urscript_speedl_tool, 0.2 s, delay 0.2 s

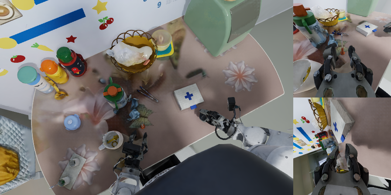R 271 856 152, -66 50 56, 36 86 -35, 20. L -29 816 45, 21 21 95, 98 0 -22, 34. Camera 914, 0 97 26, 100 0 0

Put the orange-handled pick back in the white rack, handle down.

speedl(in_tool([0.000, 0.000, 0.000, 0.00, 0.00, 0.00]), a=5) # right
rq_move(215) # right
speedl(in_tool([-0.005, -0.003, 0.078, 0.00, 0.00, 0.00]), a=5) # left
rq_move(182) # left
